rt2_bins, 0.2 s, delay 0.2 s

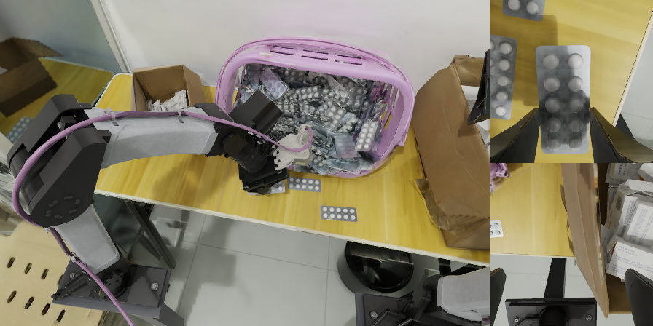R 276 -359 313, 47 -2 -88, -3 -100 1, 87. L 242 19 75, 10 -53 -84, -98 -19 1, 36. Camera -121 17 716, 54 7 -84, 12 -99 0

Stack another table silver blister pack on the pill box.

0 128 128 128 128 128 128 0 128 151 133 128 128 144 170
